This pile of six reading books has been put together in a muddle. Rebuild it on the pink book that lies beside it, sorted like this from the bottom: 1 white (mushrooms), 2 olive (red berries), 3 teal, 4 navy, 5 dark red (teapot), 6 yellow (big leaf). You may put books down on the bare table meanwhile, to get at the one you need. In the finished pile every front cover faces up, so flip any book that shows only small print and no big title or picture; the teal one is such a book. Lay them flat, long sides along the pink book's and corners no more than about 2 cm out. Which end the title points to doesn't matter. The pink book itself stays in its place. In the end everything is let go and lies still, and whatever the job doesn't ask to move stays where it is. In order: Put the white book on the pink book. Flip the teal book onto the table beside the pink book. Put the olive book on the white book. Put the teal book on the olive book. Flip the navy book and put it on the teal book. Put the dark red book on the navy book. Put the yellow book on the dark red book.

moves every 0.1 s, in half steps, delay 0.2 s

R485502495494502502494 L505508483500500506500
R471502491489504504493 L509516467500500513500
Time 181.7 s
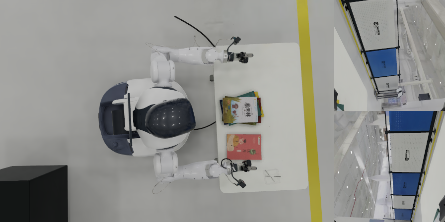C588 R644961184599491509508599506127e501970170 L638948348600491497491401493126e496956350

R437504481474506512476 L520528427498500524500
R410506471463510516480 L530540397495498534500
R389506465458512518465 L535542370495500538500
R379510466455512521475 L535542365496500540500
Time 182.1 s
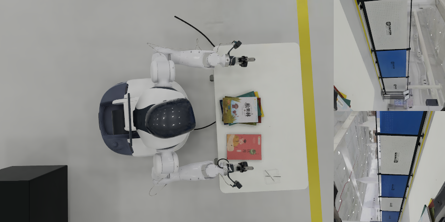C588 R633962180600500504501599489104e491966166 L641955337600509500509401494126e501957346

R376510465453512522462 L537542365496500540500
R377510467454512519475 L540544366496500542500
R384510468456510519466 L540546366496500542500
R391510470460510519478 L540544366494498543500
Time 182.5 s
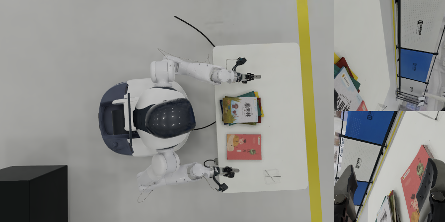C588 R609964172599513492485589458059e470953159 L648966312592540501540408496126e516960332

R421506478471508515481 L537544371494498543500
R448506487483504511491 L534542374496500540500
R476502494493502505495 L526530409495500527500e575458460
R492502496 L518518446502500516500
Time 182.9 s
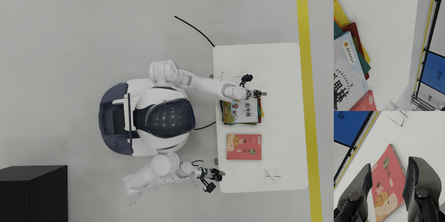C588 R593966168597520484474576441033e457941158 L654977287575566500566425501126e533957313

L510510475501500508500
L503504486
hold
hold
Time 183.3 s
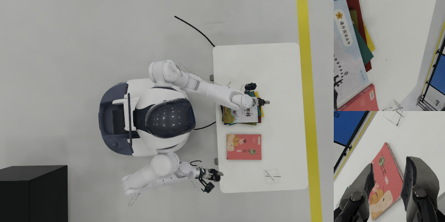C588 R592966167596521483473575440032e455939158 L657979280570571501571430501126e541952308

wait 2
L499502498
L499508498
L500512500e507498525
L499514503e509496531
L502512510
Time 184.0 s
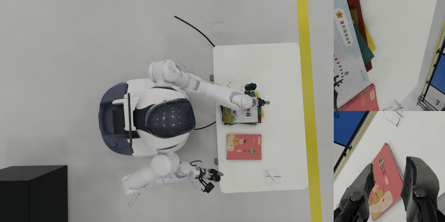C588 R592966167596521483473576440032e455939158 L656980279570571499571430502126e541952309

L501512502
L501512502
L501514502e508496521
L500514504e509494524
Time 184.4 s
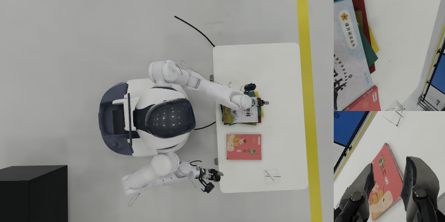C588 R592966167596521483473576440032e455939158 L657983279570571500571430501126e542951313

L501514508
L501512504
L501514502
L501514502
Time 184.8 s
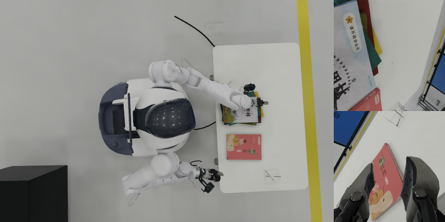C588 R592966167596521483473576440032e455939158 L656985280570571500571430501126e543951316

L500514504e508494521
L500514504e511492524
L500500500500500500500
L500500500
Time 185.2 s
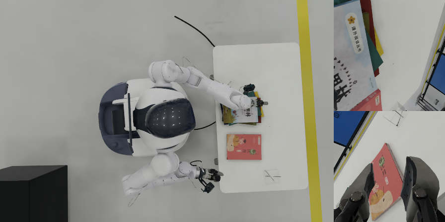C588 R592966167596521483473576440032e455939158 L657987279571570500570429501126e544950317

hold
hold
hold
L505496502
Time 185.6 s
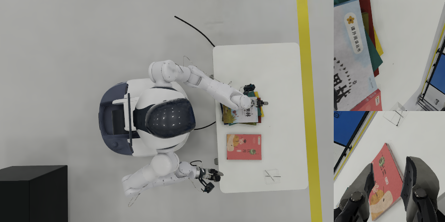C588 R592966167596521483473576440032e455939158 L657987279571571500571429502126e545949318

L511490502
L537488501501500502500
L559486497502500506500
L575492500502500510500e578420475
L582500497502500512500e585396460
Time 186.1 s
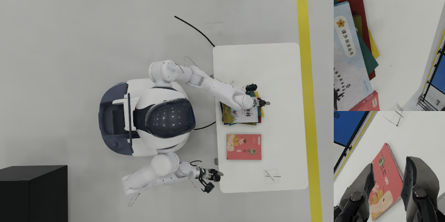C588 R592966167596521483473576440032e455939158 L663986279569573500573431501126e550944316

L560512507505498507500
L532520505506498504500
L510524505
L503514503
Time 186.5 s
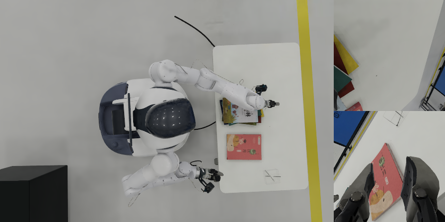C588 R592966167596521483473576440032e455939158 L674988278564577500577436501126e561931310

L497506503
L491506503499498503500
R499504513503498501500 L479510506499496509500
R498508529507496502500 L470512511499494515500
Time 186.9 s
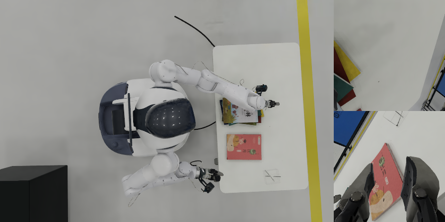C588 R592966167596521483473576440032e455939158 L674989279564577501577436501126e562929308

R495516566516488503500 L463510514500490511500
R492524595524484502500 L456508519500486504500
R489530615529480504500 L447508518498482501500e464552530
R489532619529480504500 L442506517498482501500e462550529
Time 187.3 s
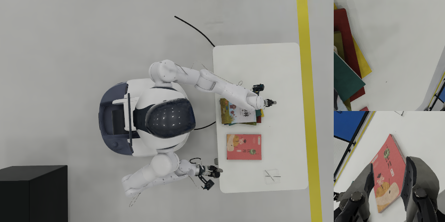C588 R591969178597523492476581446032e456941159 L667990281558581506581442506125e559934310

R490534621529480504500 L442506517502484499500
R490534621532480505500 L442506511498484501500
R488534624532480505495 L458506507498488501500
R488532622529480504495 L472506504498492501500
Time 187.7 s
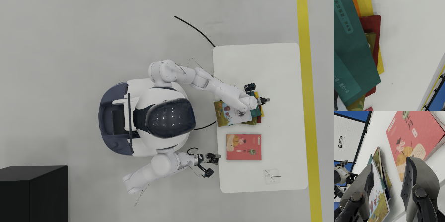C588 R589975202596526510480590461032e458945161 L657990285557581513579441517125e552943314

R488534624529478504495 L486498503e498502511
R490534621529478504500 L496490500e507494514
R489532615529480504500 L508470499502508499500
R490530610527482505500 L515452494501514497500
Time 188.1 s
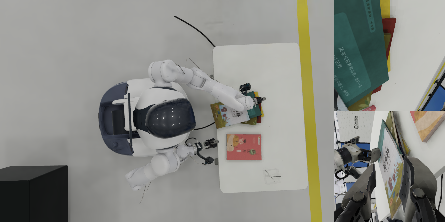C588 R587981226593524529482596478026e462952166 L653991285555582514579443521125e550945315

R491522580518486504500 L521446488500526496500
R494514553511492502500 L522448483500534496500
R496508525507496502500 L516462492501526497500e524468549
R498504511 L511476494501516497500e523468545
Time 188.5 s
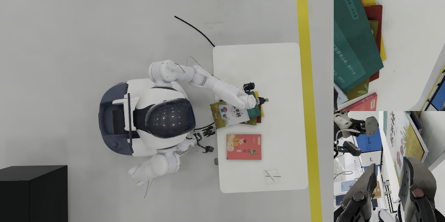C588 R586985242589521540481598491026e465957171 L656982282558581504581442506125e552942319

L508486504505508496500
L504494500
hold
hold
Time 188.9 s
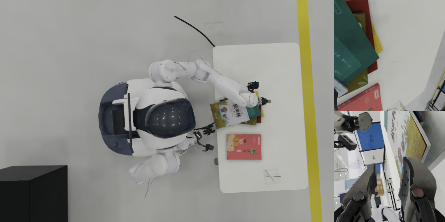C588 R586985243589521541481598492026e465958172 L657979281559581501581441500125e555939325

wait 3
R496510501500500496500
R493518505503500490500
R484544508508500482500
R479560512512500474500
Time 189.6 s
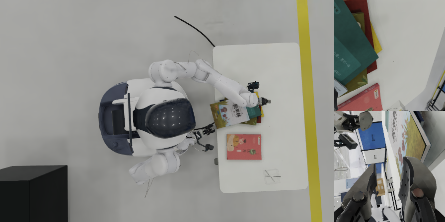C588 R585986244589517542484599493026e466959173 L657979282559581501581441500125e555939325

R496560518506500483500
R517542523505500490500
R539512524504500492500
R545506524
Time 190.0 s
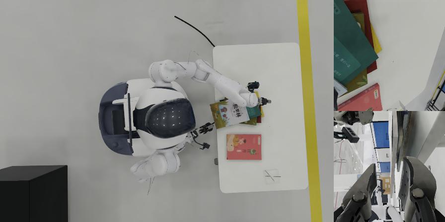C588 R585995247591501542499600500026e469962176 L657979282559581501581441500125e555939325

R537498520
R525498514
R512500508500500500475
R504498505500500500475
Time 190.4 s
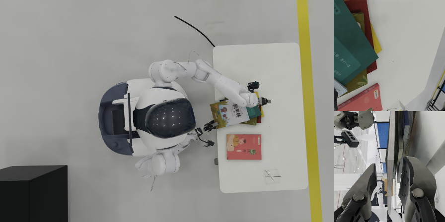C588 R592996250591500542500600500026e474966180 L657979282559581501581441500125e555939325

R501500504500500500487
R501500504
R503486503
R504472500
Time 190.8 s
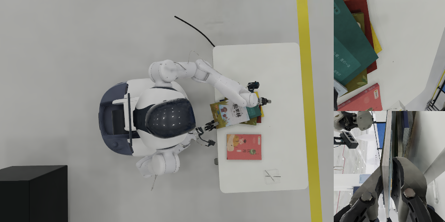C588 R593996250591500542500600500006e475966180 L657979282559581501581441500125e555939325

R519468453500508500496
R533474405501516502496
R544482371499522503496
R544486364498522501496
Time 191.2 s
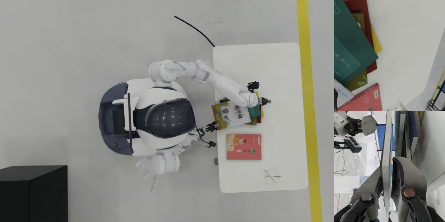C588 R596993242593502538498600500006e474965178 L657979282559581501581441500125e555939325

R543488369499520503496
R541490374498518507496
R539490387499514509496
R538488394497512510496
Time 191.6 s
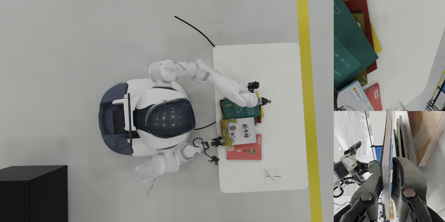C588 R605992216597507524493600501006e474963171 L657979282559581501581441500125e555939325

R525490424498508507496
R518488451499506503496
R508492480
R502492495
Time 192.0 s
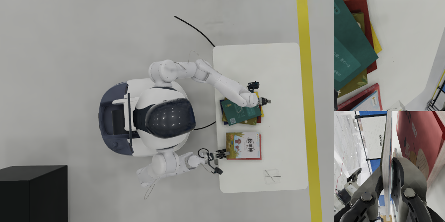C588 R610991200598513517487599501006e475961166 L657979282559581501581441500125e555939325

R501494502
R501496502
R501496502
R501496502
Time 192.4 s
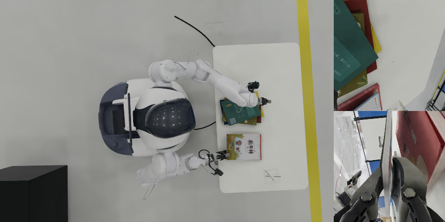C588 R611991199598513517487599500006e475961166 L657979282559581501581441500125e555939325

R500496500
R500496500
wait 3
R500508500 L508504505499496498500
R500514500 L517508511501490497500
R500522500 L536520521500480496500
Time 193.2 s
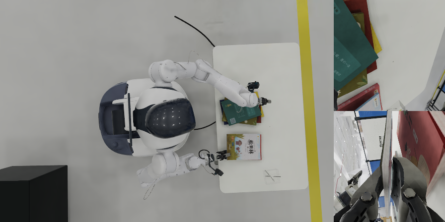C588 R611990199598512517487599501006e475961166 L658979282560580501580440501125e556938324

R500520500 L550528526502472493500e526470473
R501512502500500504514 L558534536502468493500e531460458
R503500501500502511505 L561534539504466492500
R504488500498506522522 L541536525502476495500
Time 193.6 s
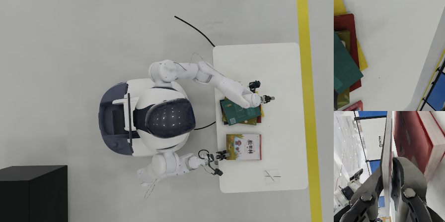C588 R610994199598514517486599500007e476962166 L668983288563577513575436515125e559934319

R506480498497510531517 L517538511502490499500
R508478499495512534532 L504528505
R511480500496512536522 L499518503
R516488503498512535533 L496510495499500503500
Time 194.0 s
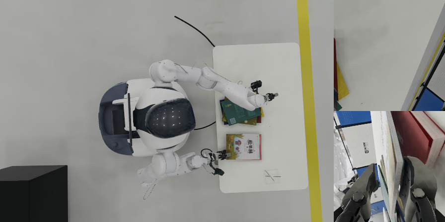C588 R611993198593535510465594499036e478963168 L673990292563575520572434523125e563929312

R520492501498512535522 L491508493500500504500
R524496502499512537533 L478508487497500510500
R530492502498512535522 L468512482493500515500
R516488503498510524520 L457512477494500513500
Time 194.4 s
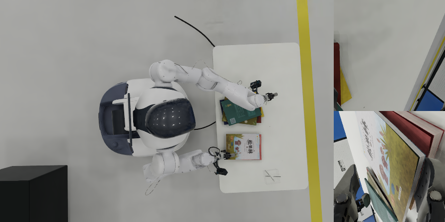C588 R613994198579561501439579500075e487968172 L672991291561577521573436523125e562929311

R499488503499506515510e556490443 L450510480497498510500
R464486513497492499490e491466412 L441510473496500506500
R443478523500484483486 L436508471
R411484542503476473462 L438506472
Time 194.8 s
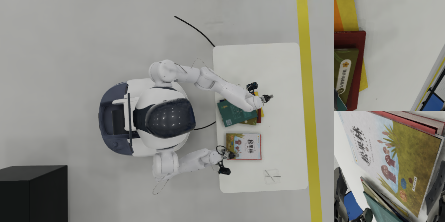C588 R614990199574568499432574504091e494967168 L663992287555581519577441525125e559935313

R399482550505470466469 L440506471
R399492567503468469460e422404416 L456506480
R408500575504470471474 L471506485
R431514596506474476482 L487492494
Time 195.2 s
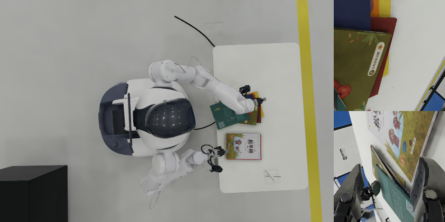C588 R598983208587546515454589495045e481955152 L652992283556581518577442525125e553942316

R448526607503478480494 L497482497e496504489
R465526611504480482495 L512462491499514498500e501498502
R471526611504482482500 L518448479498528494500
R481520582503488486500 L523444476501540491500
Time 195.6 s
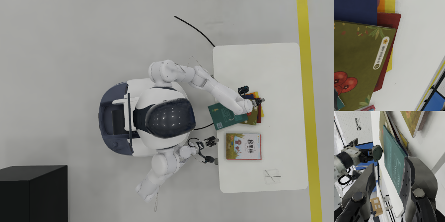C588 R587984228591528531473596492027e477951151 L651989281556581516578442522125e552943318

R486518554502492495500 L527448475502548489500
R496510523 L519464482502538493500
R498506507 L512476493502522495500e520468544
R498504501 L506488493501510497500e514476527
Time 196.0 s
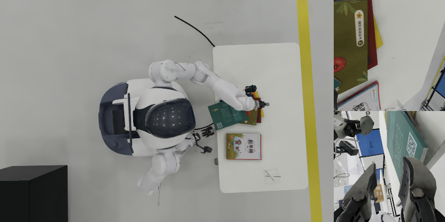C588 R584986240590521537480598492025e478956156 L656979277563578499578437499125e554940324

R498506501 L503494501
R498506501
R498506501
hold
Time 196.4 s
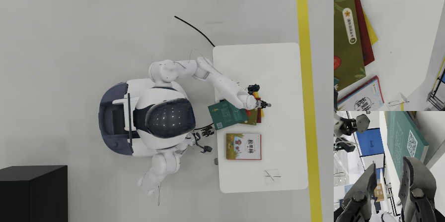C588 R584986240590521537480598492025e478957156 L657977276564577496577436496125e556937328

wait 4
R497508503502498495500 L504500500
R495516504505498490500 L511500502
R486542509508498480500 L525498504
R481558513511498472500 L534494505e525464499
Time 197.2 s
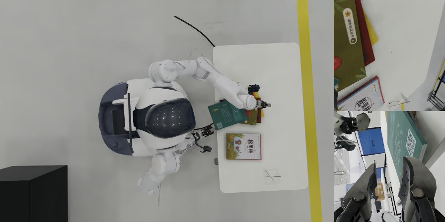C588 R584988241591517538484599494025e478958158 L658978276564577496577436495125e557936328

R496560518506496483500 L529494504e525464504
R520542520503498490500 L522494509
R542512521504500492500 L511498507
R548504521 L506498504
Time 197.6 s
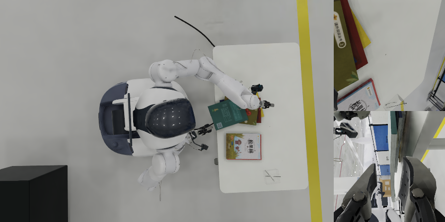C588 R583997244592501540499600500025e480962163 L663977277564577496577436495125e560932327

R540498515
R527498509 Le506486511
R512500504500500500475 Le507484512
R507500502500500500475 L502498506
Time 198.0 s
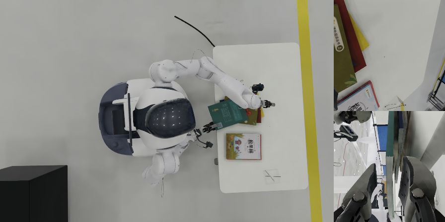C588 R591997247592500540500600500025e484965167 L663977276563577496577437496125e561930328

R504500500500500500487
R504498500500500500495
R504486494500500500495
R505472490500500500495 Le506484511
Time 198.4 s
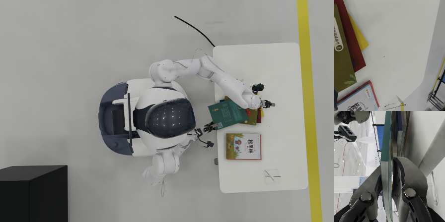C588 R591998248591500540500600500007e484965167 L663977277564577497577436495125e561929329

R509442462495506498495 Le508482510
R514418439489512493495 L503498503
R521402413479522489495
R523400400470528488495
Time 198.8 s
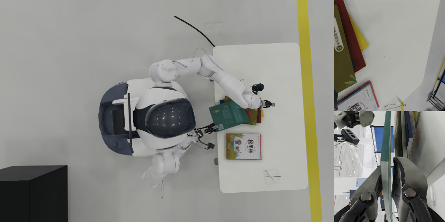C588 R593989241593502537500600495007e483963162 L663977277564577497577436495125e562927330

R518412406454522485495
R512426419439516484495
R509438426425512483495e504460447
R507444433419508483495 Le505488509
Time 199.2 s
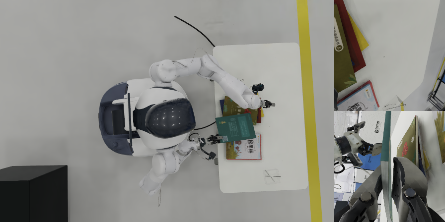C588 R597974223598504521505592461007e482955153 L663977277564577496577436495125e562927330

R505448434415508485495 Le505486509
R504448437413506485495
R505448438413506485495
R506450440413506485495
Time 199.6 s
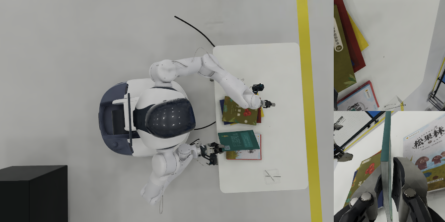C588 R598966208599504512508551414007e486945141 L664977277564577497577436495125e563925330

R504470441412506488495
R500490442411504490495
R496522442411504497495e498460484
R494542438412506499495
